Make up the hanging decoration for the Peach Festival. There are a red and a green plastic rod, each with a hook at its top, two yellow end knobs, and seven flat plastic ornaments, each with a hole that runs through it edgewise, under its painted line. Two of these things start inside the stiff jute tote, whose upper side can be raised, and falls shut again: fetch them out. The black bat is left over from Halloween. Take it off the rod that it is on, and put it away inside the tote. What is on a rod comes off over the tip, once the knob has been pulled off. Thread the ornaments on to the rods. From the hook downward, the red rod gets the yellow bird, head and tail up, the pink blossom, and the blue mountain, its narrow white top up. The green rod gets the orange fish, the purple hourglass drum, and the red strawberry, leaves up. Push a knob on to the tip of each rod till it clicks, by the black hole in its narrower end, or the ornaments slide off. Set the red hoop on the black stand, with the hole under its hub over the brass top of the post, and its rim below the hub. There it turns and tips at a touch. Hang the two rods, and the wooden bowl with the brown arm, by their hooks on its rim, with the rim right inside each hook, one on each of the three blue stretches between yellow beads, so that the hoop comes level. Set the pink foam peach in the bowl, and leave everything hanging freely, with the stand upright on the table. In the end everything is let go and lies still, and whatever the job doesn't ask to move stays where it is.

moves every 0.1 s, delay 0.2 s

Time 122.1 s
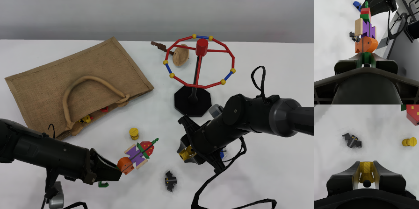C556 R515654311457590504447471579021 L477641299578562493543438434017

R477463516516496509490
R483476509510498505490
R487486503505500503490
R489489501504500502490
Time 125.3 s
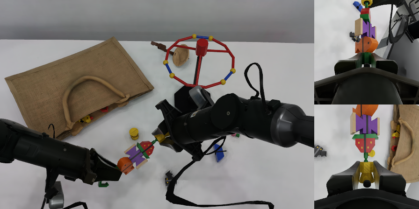C556 R500638317444579524447444564021 L477641299578562493543438434017

R495504488497500501490
R496504490497500501490
R496505488496499501490
R495505485496499501490
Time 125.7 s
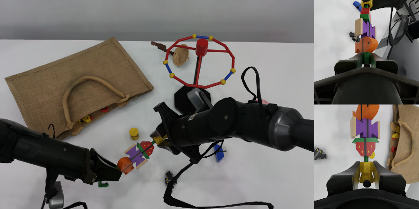C556 R499638316444579525448443564021 L477641299578562493543438434017

R495506484496498501490
R494506483496498501490
R495507482496498500490
R496508483496498500490
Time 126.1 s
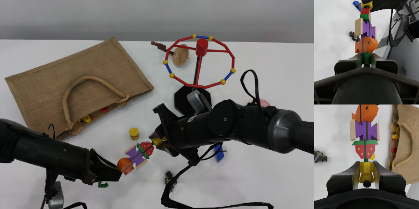C556 R498639315443578525450443565021 L477642299578562493543438434017

R496508482495497500490
R496509480495497500490
R495509479495497500490
R494509477494496500490
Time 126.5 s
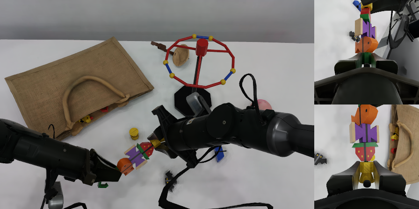C556 R497639314443578526451442565021 L477642298578562492543438434017

R494510475494495500490 L501499502
R493509474493495500490 L501499502
R492510472493495500490 L501499502
R491510470492494500490 L501498502
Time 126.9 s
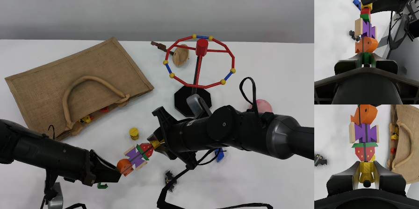C556 R497639314442577527452442566021 L477642298578563492543438434017

R491510469492494500490 L502498503
R490510467492493501490 L502497503
R489511466492493501490 L502497504
R489510465491492501490 L502497504
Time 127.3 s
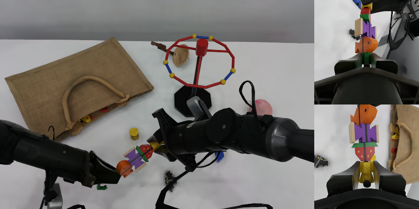C556 R497640313442577527453442567021 L476642297577563492543439434017

R500500500500500500490 L503496505
R500500500 L503495506
R499501497 L503495506
R498502494 L502497504
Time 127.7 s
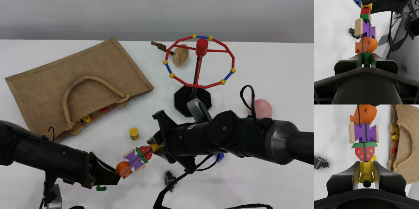C556 R497640313442576528455441566021 L476643297577563491543439434017

R498503492497499500490 L502498501
R498504491496498500490 L502498501
R498504491496498500490 L501498500
R498504491497498500490
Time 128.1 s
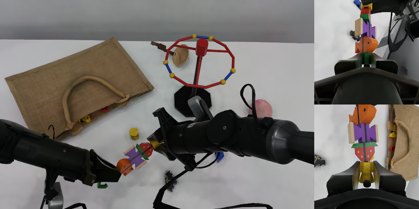C556 R497640314442576530455439566021 L476642298577563493543439434017

R499501493497498499490
R499499494498497499490
R499499494498497499522
R499500494498497499522
